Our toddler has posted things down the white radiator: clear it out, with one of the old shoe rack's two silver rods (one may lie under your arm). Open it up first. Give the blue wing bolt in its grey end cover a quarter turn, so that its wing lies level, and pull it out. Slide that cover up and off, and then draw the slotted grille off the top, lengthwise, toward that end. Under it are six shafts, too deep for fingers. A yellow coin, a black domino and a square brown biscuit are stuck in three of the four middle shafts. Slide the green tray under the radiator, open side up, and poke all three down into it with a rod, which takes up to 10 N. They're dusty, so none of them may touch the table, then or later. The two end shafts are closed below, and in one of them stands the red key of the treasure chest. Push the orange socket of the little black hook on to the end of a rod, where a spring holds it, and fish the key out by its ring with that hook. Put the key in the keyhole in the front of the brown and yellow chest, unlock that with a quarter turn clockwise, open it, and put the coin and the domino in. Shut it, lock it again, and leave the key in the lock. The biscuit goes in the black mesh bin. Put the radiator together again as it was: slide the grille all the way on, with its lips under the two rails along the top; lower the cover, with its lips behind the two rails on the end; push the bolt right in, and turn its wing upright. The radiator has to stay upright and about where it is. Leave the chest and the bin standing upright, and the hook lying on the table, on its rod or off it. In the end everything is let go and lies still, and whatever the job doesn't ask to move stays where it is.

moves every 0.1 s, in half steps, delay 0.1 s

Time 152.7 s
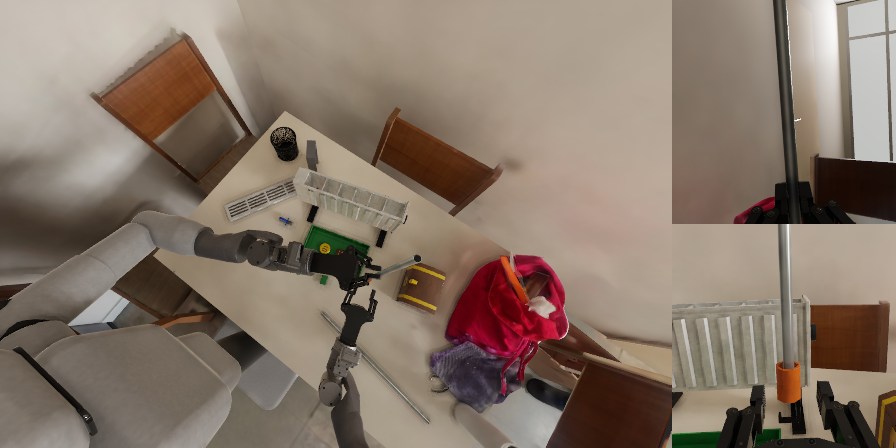C574 R518674256535486593594499465040e525630144 L523625259593468482481500402008e383658290

R499506487486502506500
R499506487486500506500
R499506487484500506500
R499504487484502506500
R499504487486502506500
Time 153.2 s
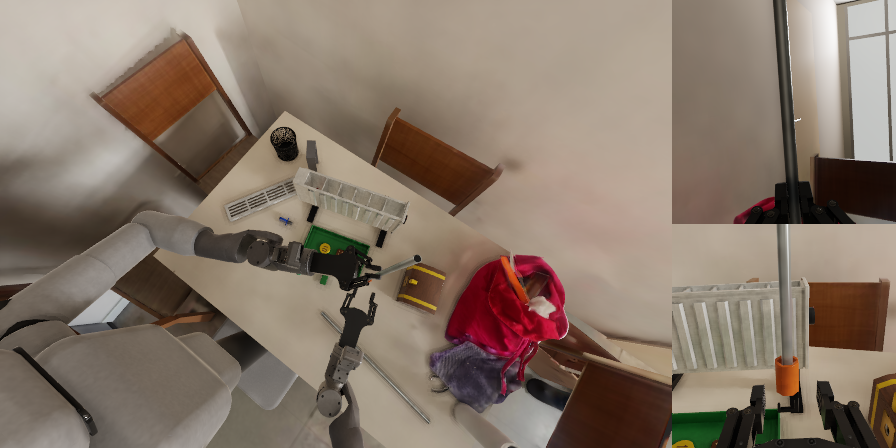C574 R518673254535498594594499465040e524623139 L523625259593468482481500402008e383658290

R499504487486502506500
R501506490489502503500
R500506494
R501510496
R504510495
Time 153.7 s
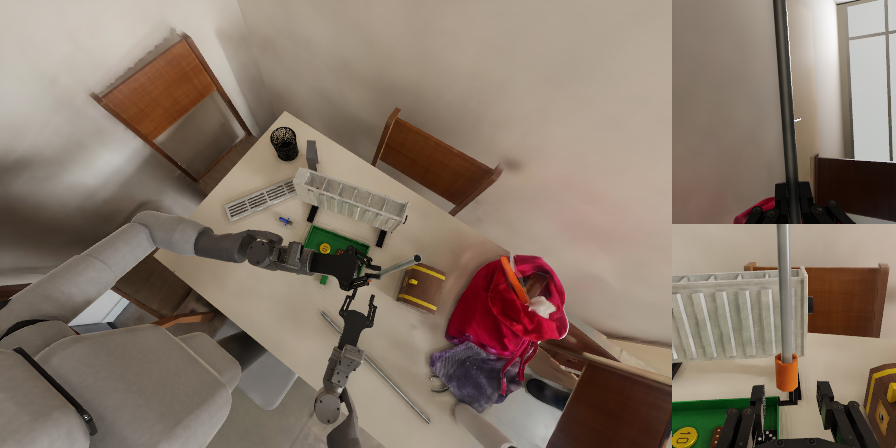C574 R517672253536505593593499464040e524619136 L523625259593468482481500402008e383658290

R504510495
R504510495
R501510496
R501510496
R501508496
R501508496
R501508496
R501508496
R501508496
R501506496
R501504498
R501504498
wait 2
L484474533500502500493
L466448567
